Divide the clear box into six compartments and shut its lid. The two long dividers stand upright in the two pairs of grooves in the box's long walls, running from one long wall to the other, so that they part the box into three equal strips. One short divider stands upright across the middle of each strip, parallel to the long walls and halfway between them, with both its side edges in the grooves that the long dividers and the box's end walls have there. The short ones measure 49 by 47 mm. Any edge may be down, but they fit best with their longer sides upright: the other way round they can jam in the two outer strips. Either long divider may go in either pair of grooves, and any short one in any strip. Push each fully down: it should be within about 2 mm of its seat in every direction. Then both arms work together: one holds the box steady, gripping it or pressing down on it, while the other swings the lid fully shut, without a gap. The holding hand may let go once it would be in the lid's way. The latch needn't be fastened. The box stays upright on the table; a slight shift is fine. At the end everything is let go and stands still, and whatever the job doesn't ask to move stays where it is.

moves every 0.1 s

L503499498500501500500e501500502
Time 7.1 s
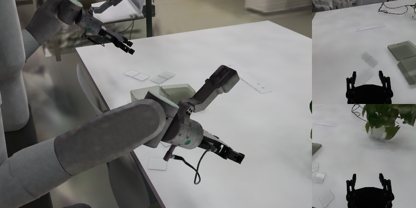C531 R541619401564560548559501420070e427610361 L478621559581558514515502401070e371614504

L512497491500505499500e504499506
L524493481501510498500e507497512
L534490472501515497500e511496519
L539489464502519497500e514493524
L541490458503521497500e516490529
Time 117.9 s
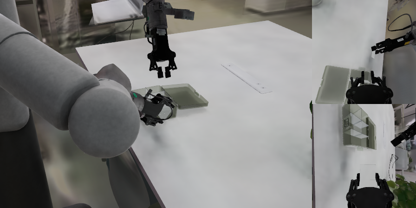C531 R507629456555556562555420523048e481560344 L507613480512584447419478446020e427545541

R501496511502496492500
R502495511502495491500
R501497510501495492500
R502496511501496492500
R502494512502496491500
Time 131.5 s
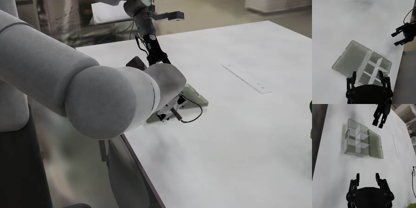C531 R513632462517565574578445530049e483554344 L509627513537574444444470423069e409555551

R497506515494498516500e510507520 L506506521489484502500
R497507515494498516500e509509521 L506507521489484502500
R496508515494499516500 L507509521489484502500
R494510514494499516500 L507510520489484503500
R496508515494499516500 L508514520489483502500
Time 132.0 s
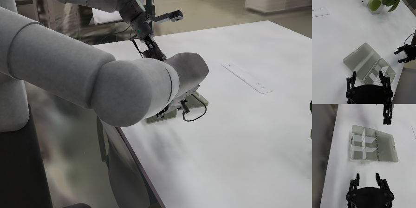C531 R510636468493575566590476537049e488556355 L513630523552564443468453418069e406560552

R497508514494499516500 L508517520489484502500
R499505512496499512500 L505521513493490502500
R500504508497500507500 L505520505497495501500
R500503505498500504500 L505517499498498500500
R499502504498500504500 L503514500498498500500
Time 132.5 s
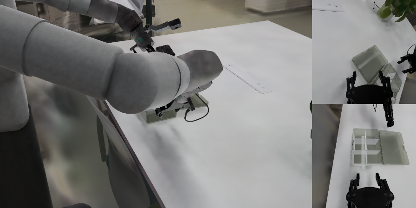C531 R509638472479577561592494539049e491558365 L516638527558560445480445419069e407566550

R499502503499500503500 L502512500
R500501503499500502500 L502509500
R499501502499500502500 L502507500499499501500
R499501502499500502500 L501508500
R499501502500499502500 L500508500
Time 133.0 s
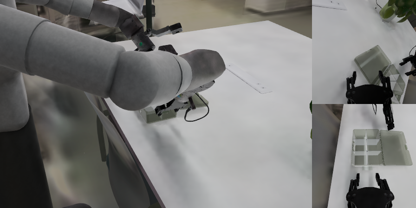C531 R509639473476577560592499539049e491558368 L517642527559559445481444419069e409568548

R500501502500499502500 L500508499
R500502501 L500507500499499500500
R499501501 L500505500
L500502500
hold
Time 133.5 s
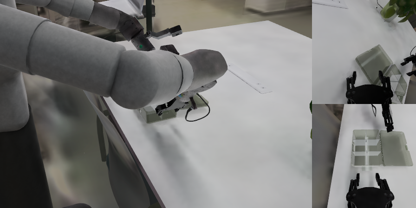C531 R509639474475576559592500539049e492559369 L517644527559559445482443420069e409569547

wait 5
R499505504 L502502495
R497509507 L504503491
R496510507 L504503489
R497509505 L503502490
R498508504 L502502492
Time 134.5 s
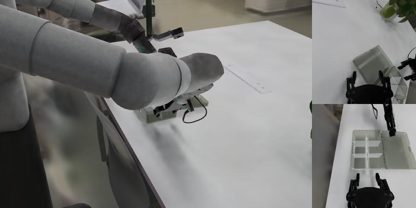C531 R507642477475576560592500539049e491561372 L519645524559559445482443420069e410570546

R499506503 L502502494
R499505502 L502501494
R500504502 L502501494
R499504502 L502501494
R499504501 L502501494
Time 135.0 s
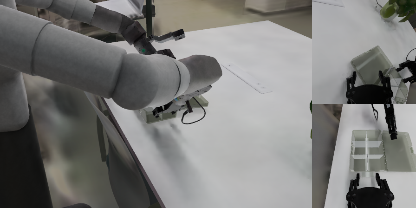C531 R507644478474576560592500539049e491562374 L519645521559559445482443420069e411571546

R500503500499500500495 L501501496
R501502500499500500495 L501500498
R501501499500500500492
R501500499500500500492
R501500499500500500492
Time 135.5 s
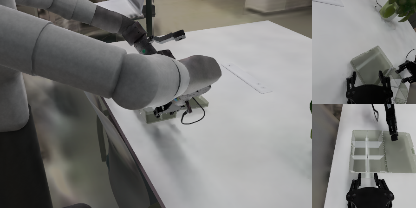C531 R506645479474576559592500540039e491562374 L520646521559559445482443420069e411571545

R501500498500501500492
R501500499500501500492
R501501499500500500492
R501500499500500500495
R500500500500500500506
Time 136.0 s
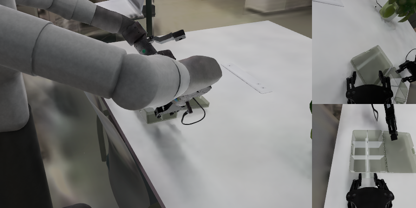C531 R507645478474576560592500539037e491562374 L520646521559559445482443420069e411571545

hold
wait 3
L502497499502503498500
L504495497504507496500
L506493497505508496500
L506493497505508496500
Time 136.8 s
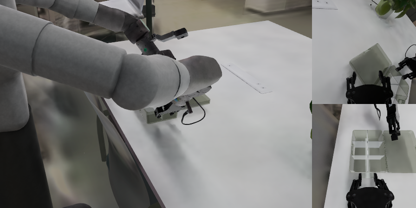C531 R507645478475576560592500539037e491562374 L521644520557559443472449419070e414569545

L505486498507510493500
L502480498509512491500
L497474499509514490500
L493472499509514491500
L487473500510513491490
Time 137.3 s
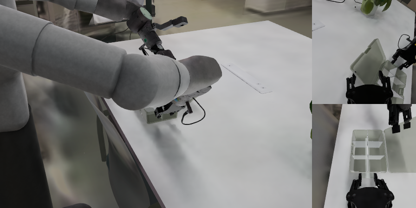C531 R507645478475576560592500539037e491562374 L520633519552561440447468421068e413563547

L484473499510513490490
L478477497509514491487
L475480496509514491492
L472485495509514491490
L471489494509513491493
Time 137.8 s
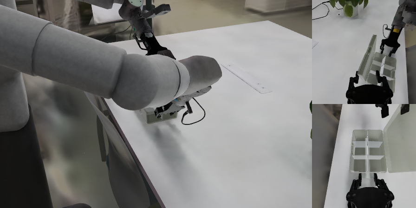C531 R507645478475576560592500539037e491562374 L508623518548563439425492434051e403556554

L471494493509513491493
L471498492509513491500
L480514497509513490504
L489527502510512490506
L494523503506506495500
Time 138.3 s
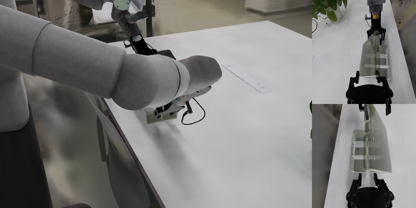C531 R507645478475576560592500539037e491562374 L499628517545565439413516453051e395554556

L491517497505506495509
L489516494508509491508
L489514494505506495506
L491510497505506495508
L492511499508510491507
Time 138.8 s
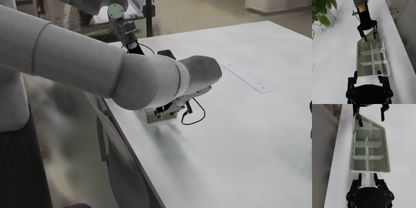C531 R507645478475576560592500539037e491562374 L495634515546567441411533468063e394555556

L490513500505506494500
L492511502
L494508503
L495505503
L495504505
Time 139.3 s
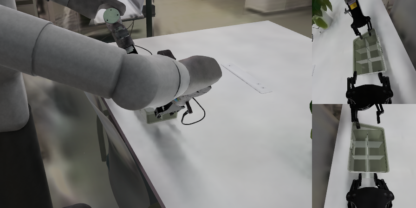C531 R507645478474576560592500539037e491562374 L493637516546567442412537472066e392556557

L496504505
L496505506
L496505506
L496504506
L497503504
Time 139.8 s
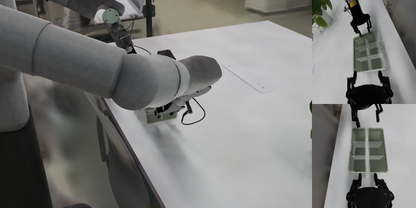C531 R507645478474576560592500539037e491562374 L492638519547566442412537472066e392556557

L498503502
L498502501
L498502500
L498502500
L498502500
L498502500
hold
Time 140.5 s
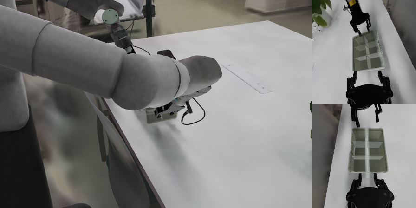C531 R507645478474576560592500539037e491562374 L491639519546567442412537471066e391556557

hold
hold
hold
R500500500500500500516
R500500500500500500516
R500500500500500500511
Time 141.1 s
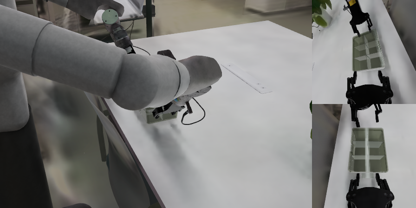C531 R507645478474576560592500539051e491562374 L491639519547567442412537471066e391556557

hold
hold
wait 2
R503489494 L496489506
R506477488 L491479512
R511470485 L491471516
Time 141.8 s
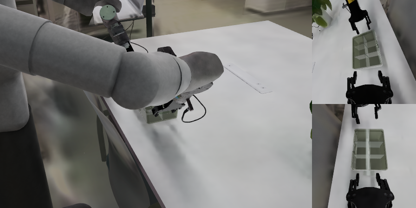C531 R507640475473576559592501540052e491560371 L488634522546567441411536472066e388554557

R511469485 L492470516
R508480491 L497481510
R506491497 L501492504
R502498499 L501497500
R501499499 L501498500
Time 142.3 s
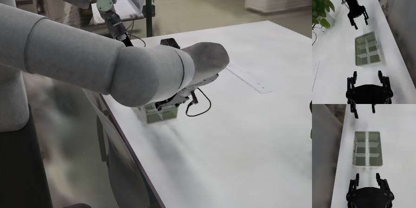C531 R509634472474576559592500539052e492556367 L486629525546567442411537472066e384552558

R502499499 L502498501
R502499500 L502498501
L502498501
hold
hold
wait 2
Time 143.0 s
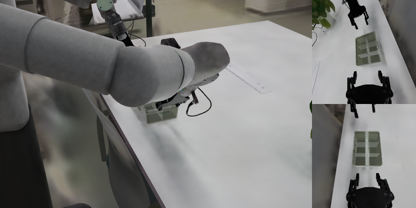C531 R509634472474576559592500539052e492556367 L486628525546567442411537471066e384552558

hold
hold
hold
hold
hold
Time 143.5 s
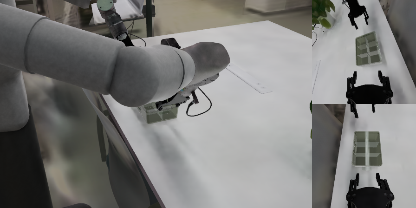C531 R509634472474576559592500539052e492556367 L487628525546567442411537471066e384552558

hold
hold
hold
hold
hold
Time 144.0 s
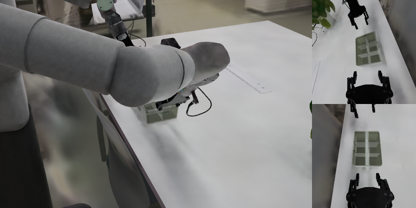C531 R509634472474576560592500539052e492556367 L487628525546567442411537471066e384552558

done
